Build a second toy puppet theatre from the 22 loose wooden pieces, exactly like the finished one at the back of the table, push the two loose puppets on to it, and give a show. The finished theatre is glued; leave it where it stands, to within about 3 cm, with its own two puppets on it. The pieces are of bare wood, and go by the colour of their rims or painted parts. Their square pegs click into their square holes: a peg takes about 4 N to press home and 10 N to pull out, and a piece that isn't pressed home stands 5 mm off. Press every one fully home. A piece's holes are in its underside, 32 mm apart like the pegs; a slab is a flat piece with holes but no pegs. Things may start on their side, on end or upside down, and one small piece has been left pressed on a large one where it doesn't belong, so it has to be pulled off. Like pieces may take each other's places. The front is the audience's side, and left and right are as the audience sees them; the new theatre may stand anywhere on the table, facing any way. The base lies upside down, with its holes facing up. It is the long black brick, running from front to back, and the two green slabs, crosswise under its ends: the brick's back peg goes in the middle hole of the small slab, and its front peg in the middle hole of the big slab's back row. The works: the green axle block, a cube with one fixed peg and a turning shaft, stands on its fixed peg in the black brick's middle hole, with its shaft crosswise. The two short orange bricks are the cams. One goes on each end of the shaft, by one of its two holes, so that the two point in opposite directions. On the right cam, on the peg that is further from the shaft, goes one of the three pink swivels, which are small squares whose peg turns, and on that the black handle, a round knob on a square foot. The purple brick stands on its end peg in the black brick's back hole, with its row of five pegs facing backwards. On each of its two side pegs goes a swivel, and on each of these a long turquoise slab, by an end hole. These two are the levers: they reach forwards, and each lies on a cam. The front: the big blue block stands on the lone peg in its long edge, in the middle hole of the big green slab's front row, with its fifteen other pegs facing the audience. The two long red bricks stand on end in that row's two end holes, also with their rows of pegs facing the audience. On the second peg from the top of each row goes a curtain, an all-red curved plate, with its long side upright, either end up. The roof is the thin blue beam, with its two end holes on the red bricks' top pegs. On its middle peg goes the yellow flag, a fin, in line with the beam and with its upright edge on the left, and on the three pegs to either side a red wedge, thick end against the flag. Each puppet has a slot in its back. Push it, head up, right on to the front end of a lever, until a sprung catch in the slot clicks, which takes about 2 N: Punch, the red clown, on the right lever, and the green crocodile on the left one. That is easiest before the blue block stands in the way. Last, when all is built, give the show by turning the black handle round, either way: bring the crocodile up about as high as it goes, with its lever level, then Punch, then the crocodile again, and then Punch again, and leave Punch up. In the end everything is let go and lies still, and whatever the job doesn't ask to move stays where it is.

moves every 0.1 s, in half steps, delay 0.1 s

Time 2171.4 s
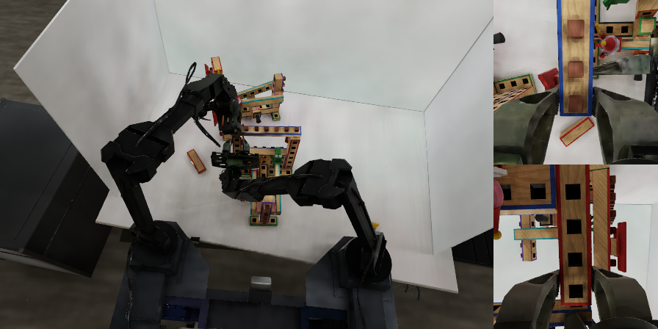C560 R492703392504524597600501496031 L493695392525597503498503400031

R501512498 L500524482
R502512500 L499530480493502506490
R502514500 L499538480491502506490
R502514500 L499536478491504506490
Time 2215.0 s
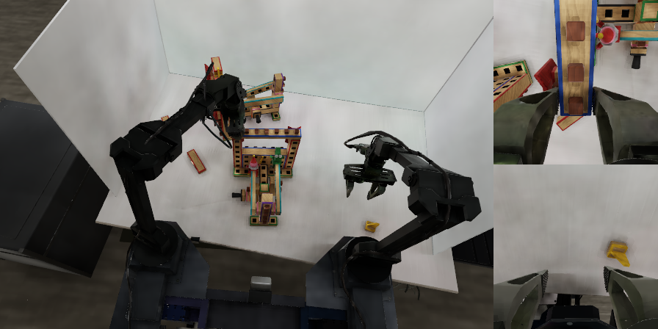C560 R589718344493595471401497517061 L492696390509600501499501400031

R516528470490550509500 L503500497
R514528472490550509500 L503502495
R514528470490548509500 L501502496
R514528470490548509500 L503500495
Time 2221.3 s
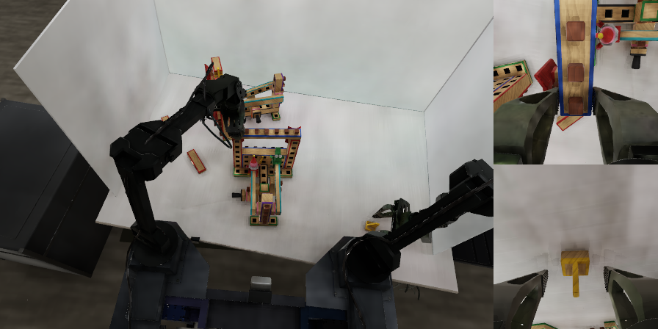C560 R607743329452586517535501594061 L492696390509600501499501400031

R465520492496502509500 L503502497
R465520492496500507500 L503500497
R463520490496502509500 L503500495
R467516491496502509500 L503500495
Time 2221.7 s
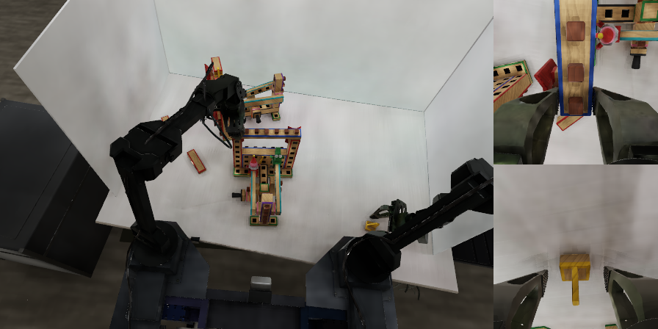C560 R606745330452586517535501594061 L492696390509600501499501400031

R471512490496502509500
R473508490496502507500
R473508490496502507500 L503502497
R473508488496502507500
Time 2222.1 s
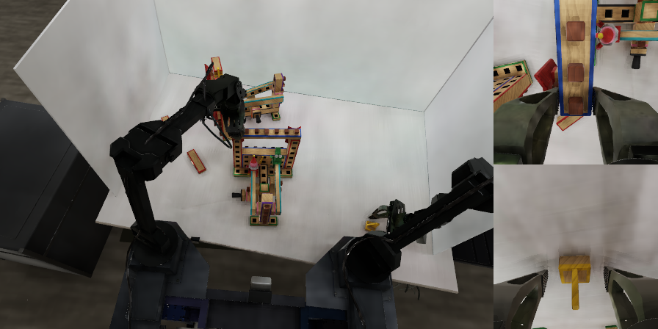C560 R605746330452586517535501594061 L492696390509600501499501400031

R475508489496502507500
R473506490496502509500 L503502497
R473508490496502509500 L501500496
R474506487496502509500
R475506489496502509500
R474506487496502509500 L503500495
R474508487496502507500
R475508489496502507500 L503502497
R477508489496502507500 L501500496
R475506489496502509500 L503500495
R473506488496502509500 L503500497
R475508489496502509500
R473508488496502509500 L503500495
R475508489496502507500
R475508489496502507500
R475506489496502507500
R475506489496502509500
R475506489496502509500 L503500497
R475506489496502507500 L501502496
R475506489497502507500 L503500495
R475506489496502509460
R477506489496502507460 L501502496
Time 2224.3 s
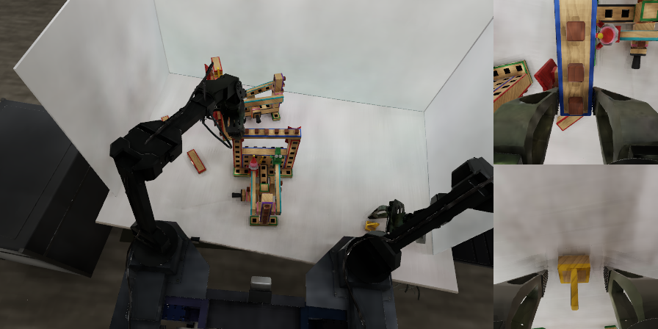C560 R605746330452586516535501594054 L492696390509600501499501400031

R477508489496504507460 L501500496
R475506489497502507470 L501502496
R477506489496502507470 L503502497
R477506489496504507470 L505502497
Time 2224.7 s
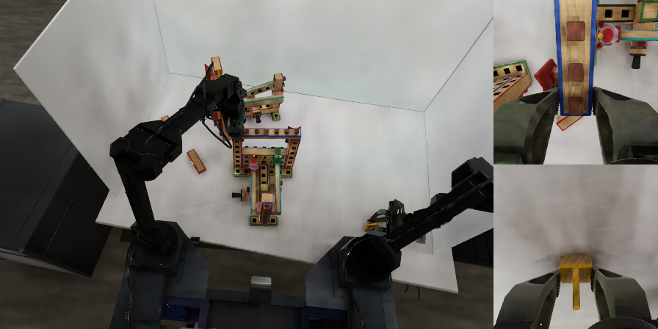C560 R605746330452586516535501594031 L492696390509600501499501400031

R479506490496504507490 L501502498
R477506489496502507490 L503500497
R477506489496502507490 L503498497
R475506489496504509490 L501500498
R474506487496504509490 L503500495
R475506489496502507490 L503500497
R477506489496502507490 L503504495
R475506489496502507490 L503502497
R475506489496502507490 L503500495
R475506489496502509490 L501500496
R475506489496502509490
R477506489496502507490 L501502496
R477508489496504507490 L501502496
R475508489496504507490 L503500495
R475506489496504507490 L503500497
R477506489496504507490
R477506491497502507490 L503502497
R477506491496502507490
R475506489496504507490
R475506489496502507490 L503500497
R477506489496502507490 L503502497
R479506490496502507490
R475506489496502509490
R474506487496502509490
R475506489496502507490
R477490491497504507490 L501502496
R480472492497504505490 L501500496
R487448497499504506490 L503502497
R490432500499502506490
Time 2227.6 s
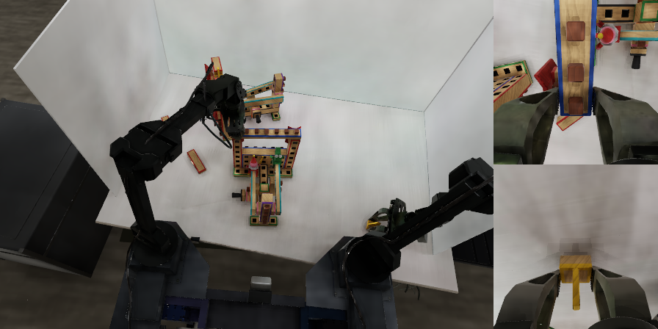C560 R605742330452586517535501594031 L492696390509600501499501400031

R496410507501502506490
R503396514504502507490
R501386512502502508490 L503500495
R496380509499500506490 L501500496
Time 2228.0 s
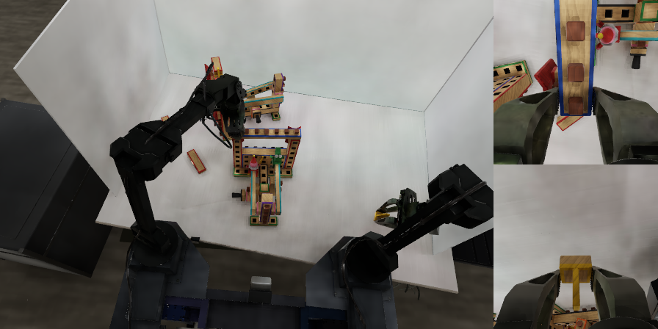C560 R606725332452586519535499594030 L492696390509600501499501400031

R491384514 L503500497
R488386527497498505490
R480396554495494505490 L501502496
R474406574495494505490 L503500497
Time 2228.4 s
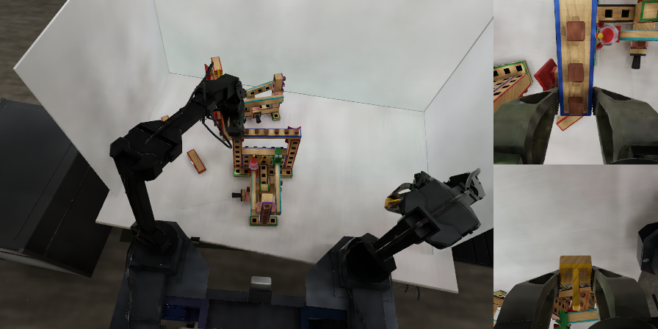C560 R606703335452586518535501594030 L492696390509600501499501400031

R467434580495492505490
R467454578497492507490 L503500497
R466470576496494509490 L503502497
R462480575496494509490 L501500498
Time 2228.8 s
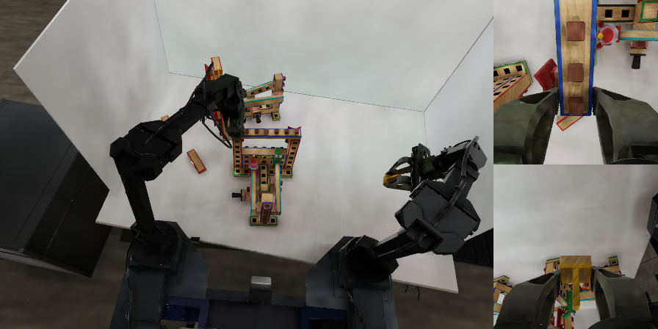C560 R602690348451586513531503595030 L492696390509600501499501400031

R459486577498494509490 L503500495
R454488576498494509490 L503500497
R469496552497498507490 L503502497
R465496551497498507490
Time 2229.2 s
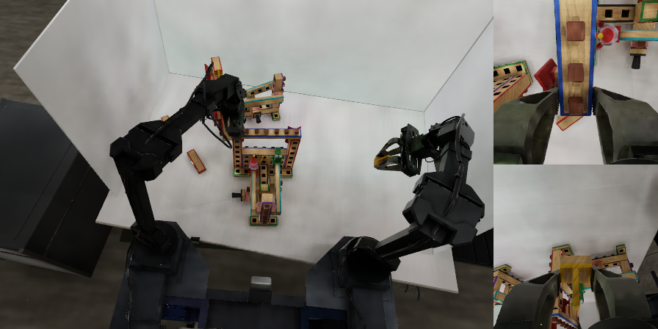C560 R595686360449585511527504596030 L492696390509600501499501400031

R458498557496498509490
R444496568496496509490
R458500549497496507490 L501500496
R455502545497496507490 L503502497
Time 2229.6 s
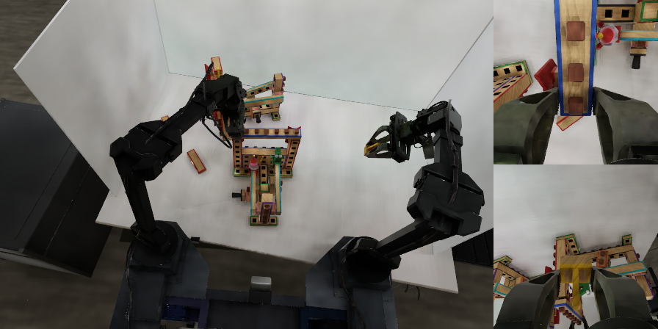C560 R589683369448585508524505597030 L492696390509600501499501400031

R450500551498498509490 L503502495
R436498558496496509490
R450502542497496507490
R450502540497496507490 L501502496
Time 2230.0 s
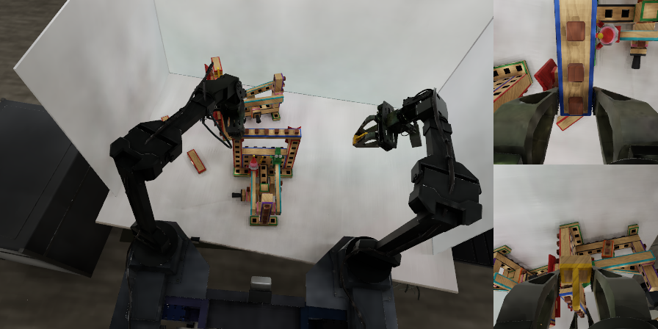C560 R581681376446584507522506597030 L492696390509600501499501400031

R443500544496498509490 L503498497
R427500550494498510490 L503502497
R446504533496498507490 L501500496
R443504530496496507490 L501500498
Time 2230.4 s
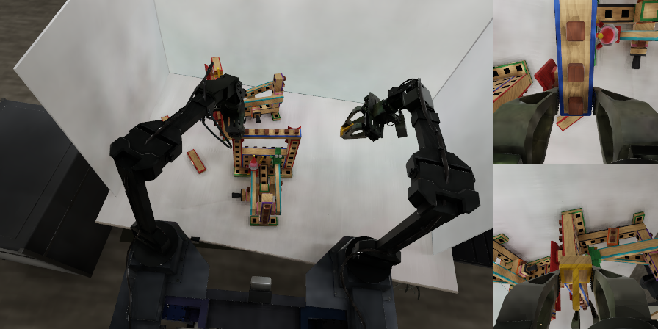C560 R572680382444583505519507598030 L492696390509600501499501400031

R436502533496498507490 L503502497
R420502537494496510490 L503500497
R441504528496496507490
R440504524496496507490
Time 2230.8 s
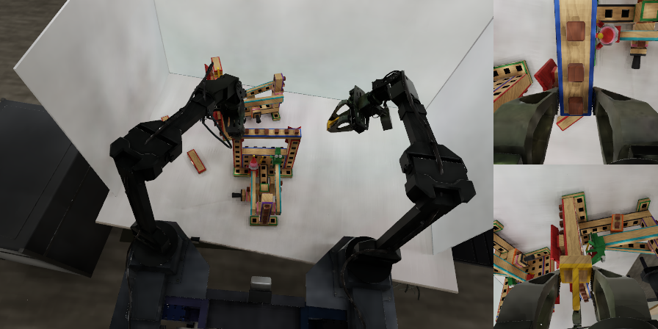C560 R561678387442581502516509598030 L492696390509600501499501400031

R432502526496498507490 L501502496
R414502526494496508490 L503504495
R435506519496496507490 L503500497
R436504515494496508490 L503502495
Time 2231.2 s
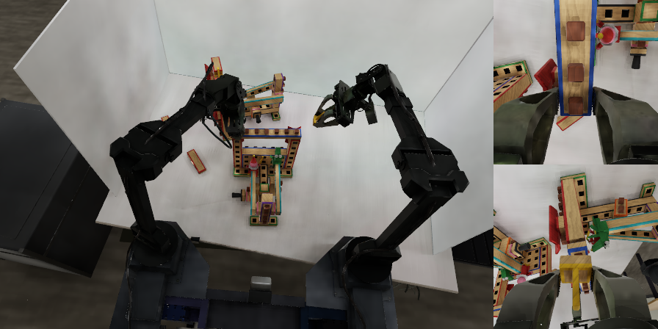C560 R551677391440580500514510599030 L492696390509600501499501400031

R430502518494498508490 L503500497
R413502516494496508490 L503500495
R432504510496496507490 L501500496
R436504507494496508490 L503502497
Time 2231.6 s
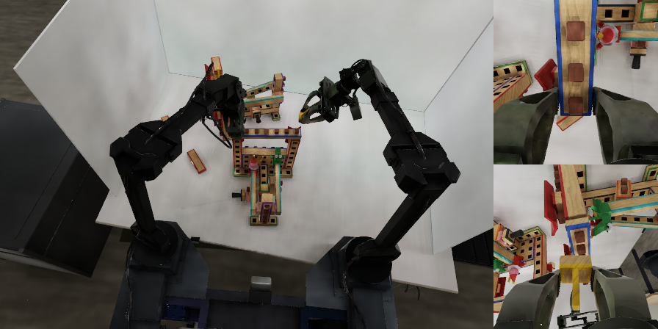C560 R540676393439579497511512599030 L492696390509600501499501400031

R428506507492496508490 L503502497
R413504506492496508490 L503502497
R431504502493496506490 L503500497
R436506500493496506490 L503500495
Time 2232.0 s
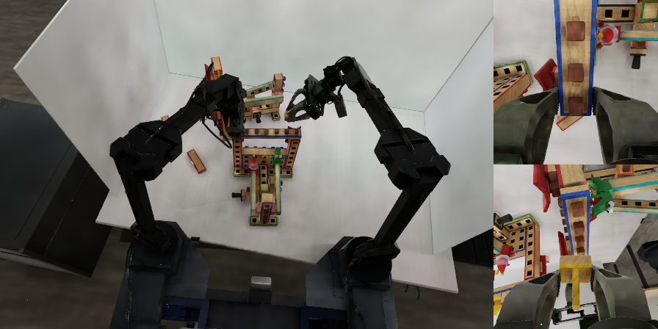C560 R529674393437577494508515599030 L492696390509600501499501400031

R438508500493498506490 L503500495
R434510499493498506490 L501502496
R435510495493496506490 L503500497
R450508497493498506490
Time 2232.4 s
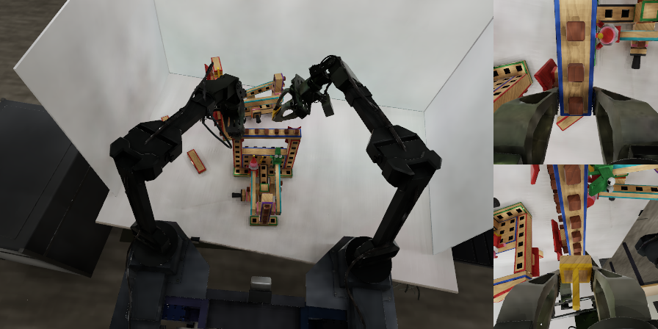C560 R519674393436576491506516598030 L492696390509600501499501400031

R469518499495498505490
R478526501495500503490 L503500497
R484530502 L501500498
R485534499495500503490
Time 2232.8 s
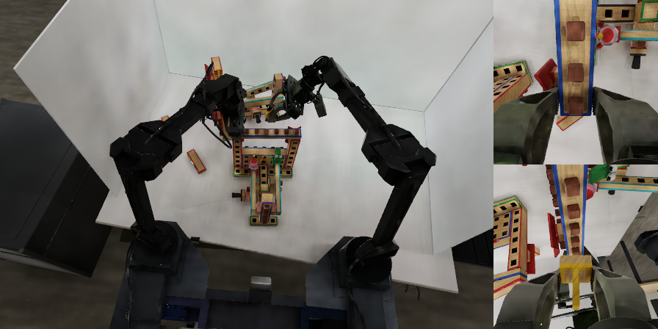C560 R515675393435576490505517598030 L492696390509600501499501400031

R485534495495498503490 L503500497
R485534495493500504490 L503500497
R482534494492498502490
R486530495494500501490
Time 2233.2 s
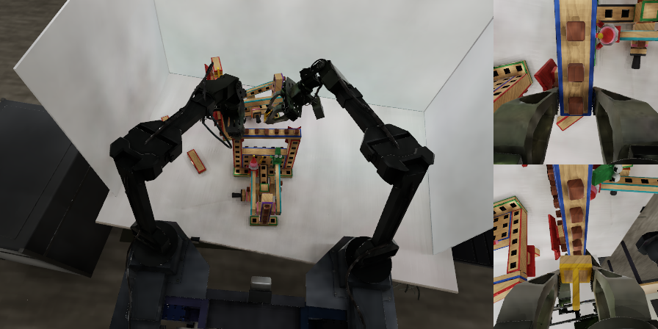C560 R514677393435575490504517598030 L492696390509600501499501400031

R488524494 L503500495
R492522494
R490520494492500502490 L503502497
R490516494495500503490 L501500496
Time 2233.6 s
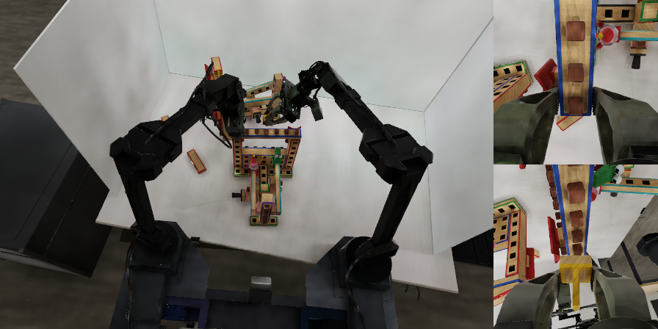C560 R514679393435575490504517598030 L492696390509600501499501400031

R491516496495500503490 L503500495
R490516494494500501490 L503500495
R491516496494500501490
R490514494 L501500496
R491514496 L501500498
R491514496 L503502497
R491514496 L503500495
R493516497494500501490
R491516496494500501490 L503500497
R491516496495500503490 L503498497
R491514496 L501502496
R491514498 L501500496
R490516494494500501490 L503500495
R493516496494500501490 L503500495
R490516494494500501490 L501500498
R491514496494500501490 L503502497
R490516494494500501490 L505498497
R488516494495500503490
R493518497494500501490 L503500497
R491512498
R493514496495500503490 L501500496
R495522495494498501490 L503500497
R499526494492500500490
R501530496492498500490 L503500495
R499530496492498500490 L503500495
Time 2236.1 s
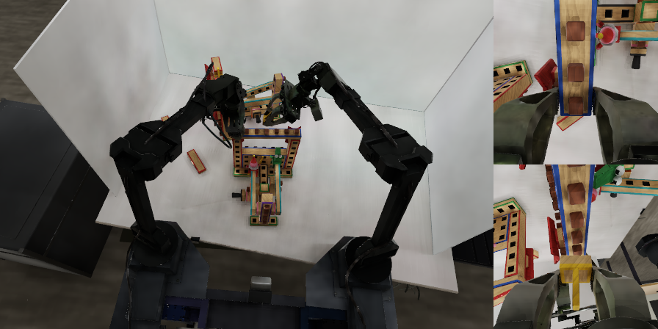C560 R514680393435575489503517598030 L492696390509600501499501400031

R501532498494500499490 L503498495
R503532497494500499490
R505532495494498499490
R505528497492500502490 L501500496
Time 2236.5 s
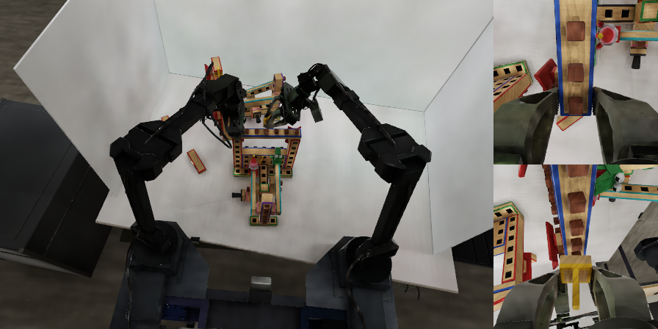C560 R514682392436576487502518598030 L492696390509600501499501400031

R501530498492500502490
R502528500494502501490 L501500496
R501530498492502502490 L501500496
R502526500492504502490 L503500497
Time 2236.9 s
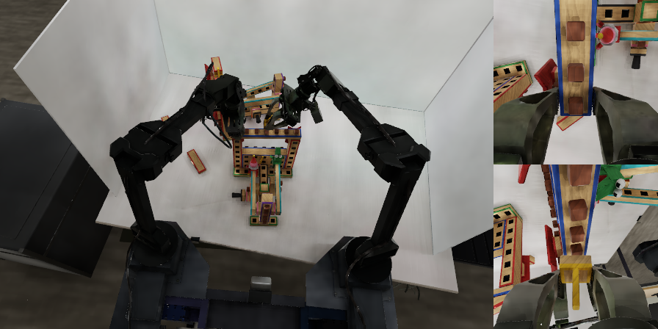C560 R515683392437576486501518598030 L492696390509600501499501400031

R502530501492504502490
R500528500494502501490 L501502496
R500526500494502501490 L501500496
R500524500494504501490 L501502496
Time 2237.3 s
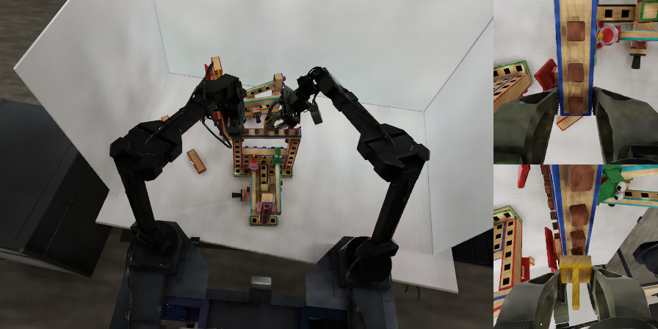C560 R515685392437576486501518598030 L492696390509600501499501400031

R498524500495504503490 L501500498
R498524500495502503490 L501500496
R500524498494502501490
R500524498494502501490
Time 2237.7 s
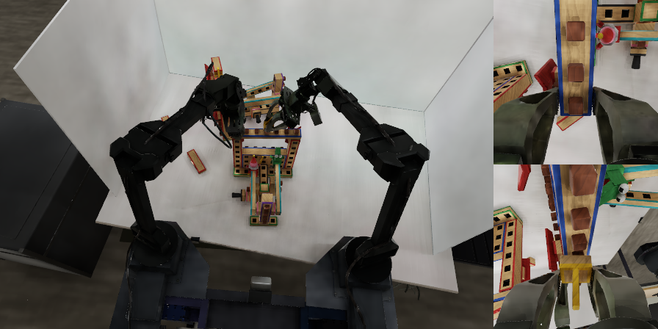C560 R515686392437576487501518598030 L492696390509600501499501400031

R500524500494502501490 L501500496
R501526498492502502490
R500524500495504503490 L501500498
R500524498494502501490 L503502495
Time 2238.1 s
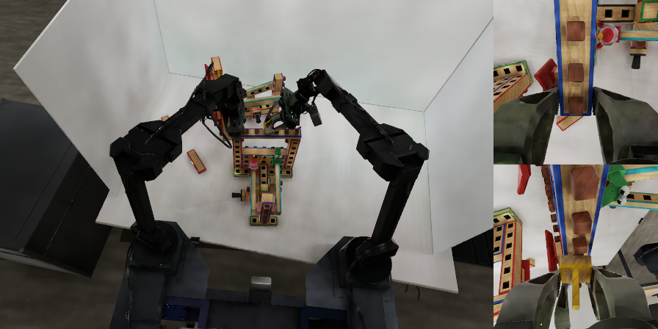C560 R515687392436576486501518598030 L492696390509600501499501400031

R500500500500500500490
R500500500
R502504500 L503500497
R500506500
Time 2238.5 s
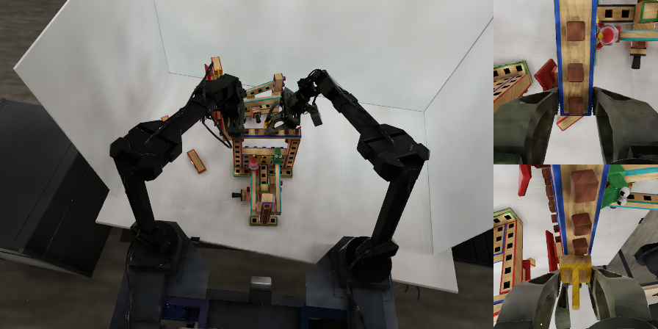C560 R515687392437576487501518598030 L492696390509600501499501400031

R498504500 L501500496
R500518500494502501490 L503500495
R505528497491504498490 L501502498
R496528491491502498490
R486524483492500500490 L503502495
R483520481494500499490 L503502497
R476518475494498499490 L503500497
R474514475494496501490 L501502496
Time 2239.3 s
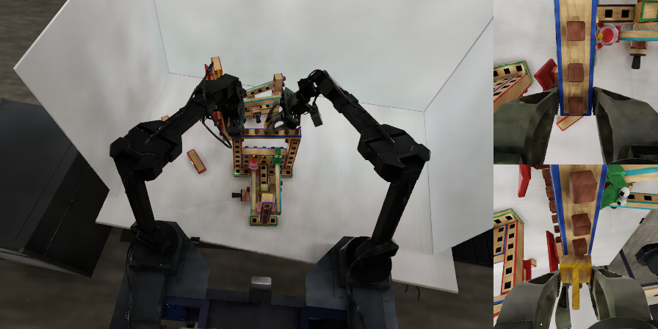C560 R515687392437576488502518598030 L492696390509600501499501400031

R468514468492494502490 L501502498
R466514467492494502490
R466514467492494502490 L503502497
R474512475496496499490
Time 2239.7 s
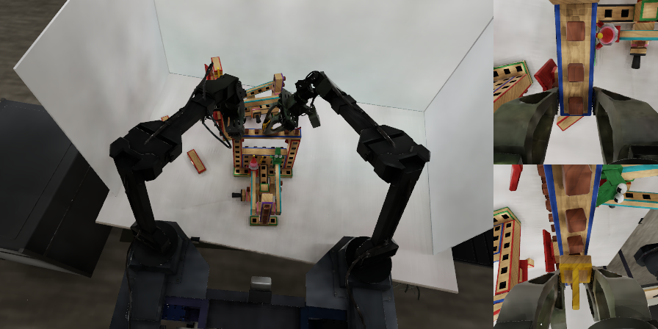C560 R514687391437577487501518598030 L492696390509600501498501400031

R473512473497496497490
R476514475501496494490
R476516477502496491490
R479518480504496491490
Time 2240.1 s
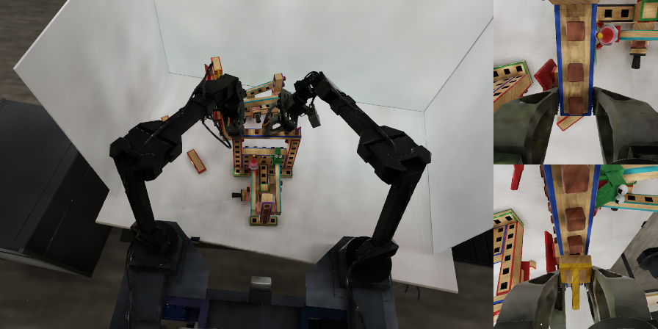C560 R514687391440579490502515599030 L492696390509600501498501400031

R481516480504496491490
R483518481504496489490
R486518483506496488490 L503500497
R491520486504498491490 L503502497
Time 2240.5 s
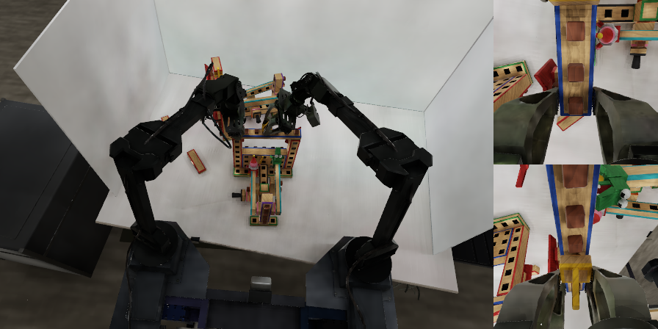C560 R513688390446584494503508600030 L492696390509600501498501400031

R494520491504500491490
R499518494504500491490
R503520497504500491490
R503526495501502494490
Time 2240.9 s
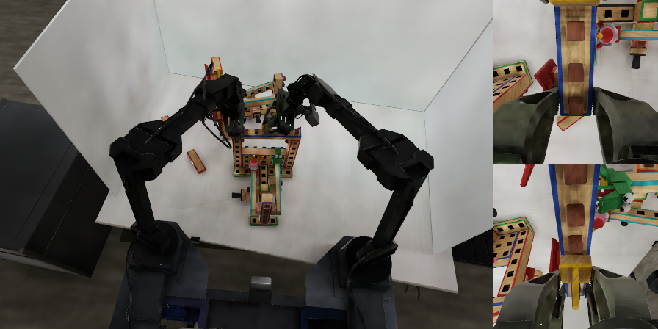C560 R513688390450587499502503600030 L492696390509600501498501400031

R503532493497502495490
R503536493493502497490
R504538493491500496490
R504542491491500496490
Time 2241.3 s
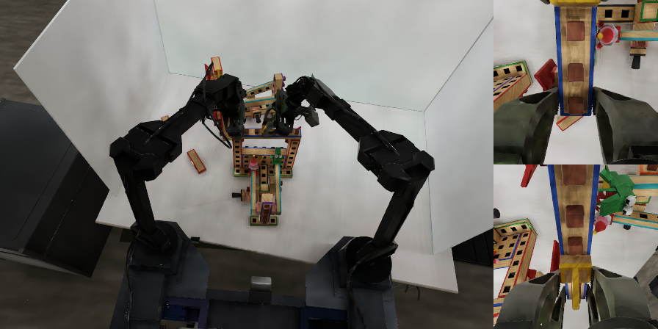C560 R513689390452588500503501600030 L492696390509600501499501400031

R506546490491500496490 L501500496
R506544492491500496490 L501500498
R506542490491500496490
R506540492491502496490 L503502497
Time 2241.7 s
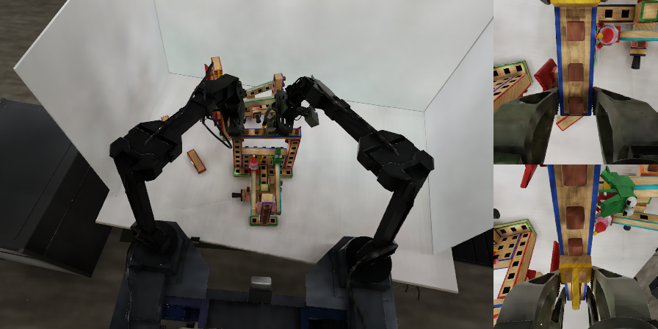C560 R513689390452588501502501600030 L492696390509600501499501400031

R504542491491502496490
R503532493491502498490
R503526497494502499490
R500518498496502501490
R498514499
R500514498
R500514498
R498514500 L501500496
R500512502 L502500500
R500514500
R500516500
R498516500
R500514500
R500514500 L501502496
R500514500 L503500497
R498514499
R498514500
R500514500
R500516498
R498516499
R498516499
R498514499 L504498499
R500514502
R498514500 L503500497
R498516499
R498516499
R500514500
R496516499
R498514500
R498516499
R500516498 L501500498500502500517
R498518499 L501498498500502500517
R500524498 L501500498500502500515
R501530494494502499490 L491500504
R504538491491500498490 L486500509
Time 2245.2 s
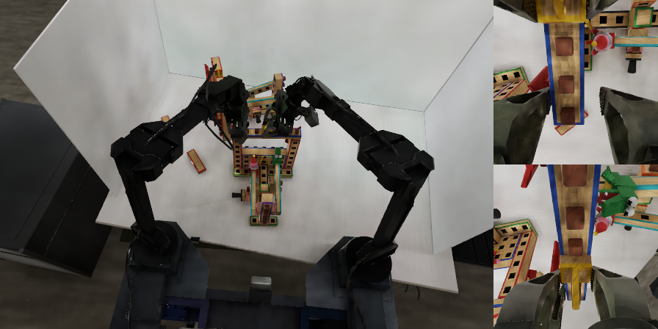C560 R513689391452588501502500600030 L495696388510599500497501400047

R506544490489500496490 L482498512
R509554488486500495490 L484498510
R509562484486500493490 L482500510
R512570483486500491490 L482500512
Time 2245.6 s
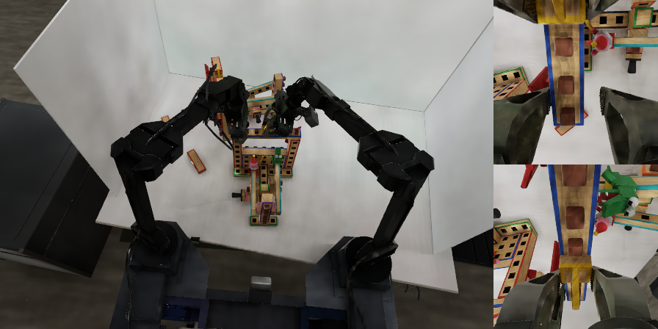C560 R513690391452588501502500600030 L495696388510599500497501400048

R512572481484500491490 L482498512
R511574479483500490490 L484500510
R512574481483500490490 L484498512
R513578478483500490490 L484500510
R513576476481500490490 L482498512
R513576478483500490490 L482498510
R512572481484500491490 L484500510
R510562483486500491490 L484496510
R509558486486500493490 L482498512
R509554486486500493490 L484498510
R509550488488500494490 L483500508
R507548488488500494490 L484498510
R506548488488502494490 L484498510
R506544490490500494490 L484500510
R504542489491500496490 L484498510
R504540491491502496490 L484498510
R504534493491502498490 L484500510
R503534493491502498490 L482502510
R503530493493502497490 L484500510
R503528495493502497490 L482498512
R501524496494502499490 L482498512
R501520496494502499490 L482500510
R499518496 L482498512
R499518496 L482500510
R500518498 L482498512
R498520499 L482500510
R498520499 L484500510
R501518498 L482500510
R498518499 L482498510
R500518498 L484498510
R500522500 L482498512
R498518499 L484498512
R498520499 L484500510
R497518497 L484498510
R500520498 L482498512
R500516500 L484498510
R500518498 L484498510
R500518498 L484500510
R500522498 L486498511
R500520500 L484498510
R497520495 L484498510
R500520498 L484500510
R500518500 L484498510
R500522498 L484500510
R500520498 L486498509
R498518499 L484498510
R500522498 L488500509
R500520500 L486498509
R500518498 L484498510
R497520497 L484498510
R500522498 L486498509
R498518499 L488498509
R500518498 L484498510
R498518499 L484500510
R498520499 L486498509
R500518500 L483486508
R498520499 L479472509
R500520498 L476460514
R498520499 L474452519504496501500
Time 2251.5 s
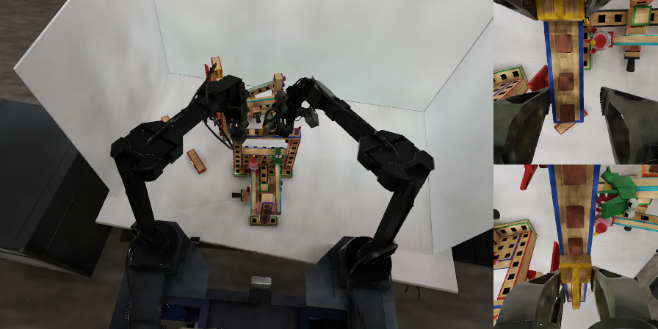C560 R514690391451587501502500600030 L494696388509600499496500400048

R498520499 L469454526506496501513
R497520497 L464456531510498500513
R500518498 L461464534510498500508
R499520496 L461466534513498501500
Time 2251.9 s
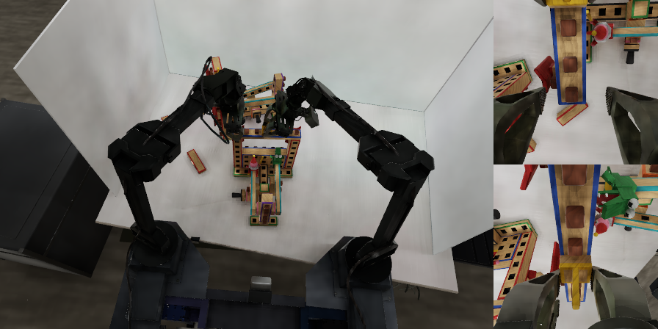C560 R514690391452587501502500600030 L491691390509600500496500400061

R499520496 L461464536513498501500
R500520498 L470470530510498500500
R500520498 L468470530510498500500
R500518500 L464470531510498500500
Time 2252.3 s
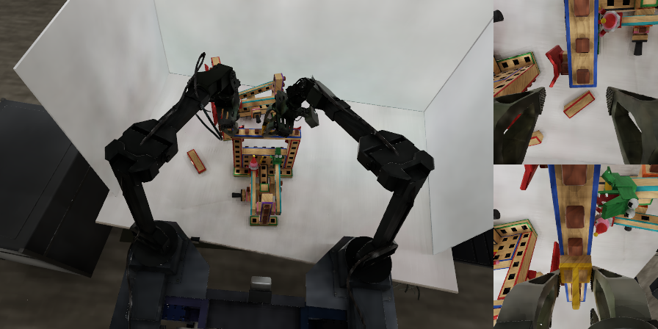C560 R514690391452587501502500600030 L487689393508600503495503400061

R500520498 L458468532513498501500
R500518500 L456466533513498501500
R500518498 L456466533513498501500
R498518499 L458466532513498501500
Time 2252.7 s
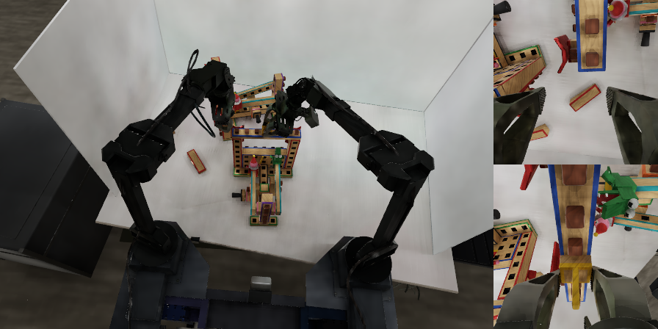C560 R514690391452587501502500600030 L483687396507600505493506400061

R500522498 L458468532513498501500
R500522498 L465468527513498501500
R500520498 L465468527511498502500
R500520498 L461468528511498502500
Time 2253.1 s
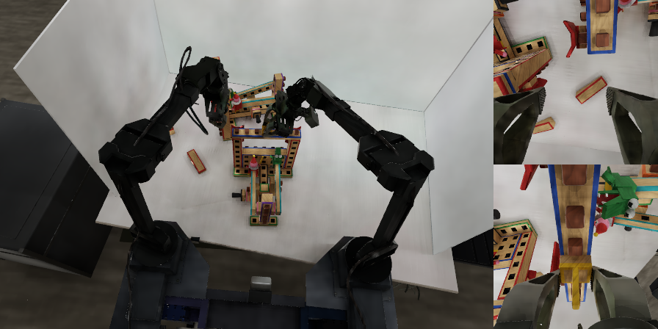C560 R514690391452587501502500600030 L479686398506599508492509401061

R500520498 L455468529513498501500
R500522498 L452468530513498503500
R498520499 L453468527513498503500
R498518499 L453466527511498504500
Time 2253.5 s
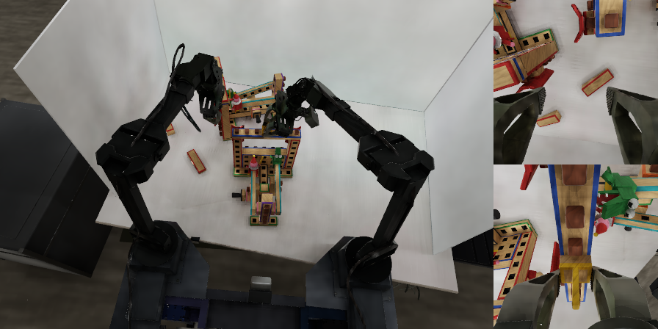C560 R514690391452587501502500600030 L475684401505599511491512401061

R500520498 L452464530513498501500
R500518498 L457466528513498501500
R497520497 L457466526513498503500
R500520498 L456468525511498504500
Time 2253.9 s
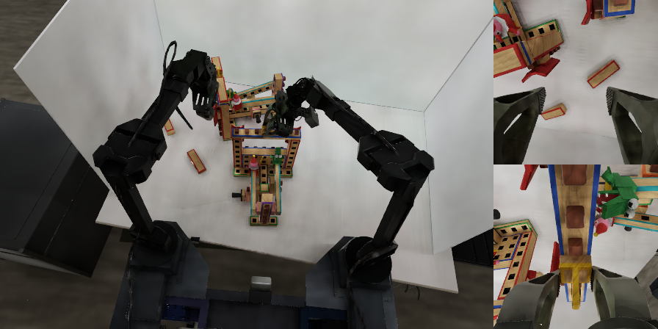C560 R514690391452587501502500600030 L470682403504599514489515402061

R498520499 L453468527511500504500
R500518498 L451466526511500504500
R498518499 L450466524512498506500
R499520496 L450468524512498506500
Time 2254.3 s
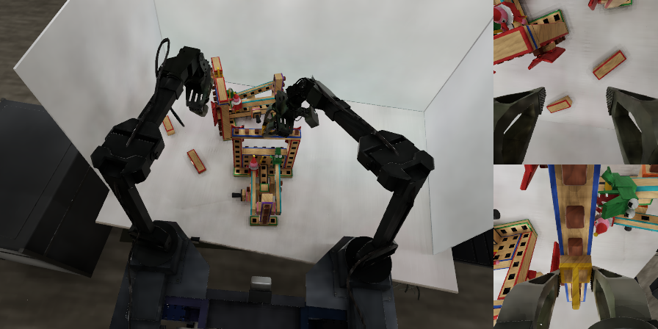C560 R514690391452587501502500600030 L465680406503599517487517402061

R500518498 L450468524512498506500
R499518496 L454468523513498503500
R499518496 L454470521511500504500
R500518498 L452472524512502506500
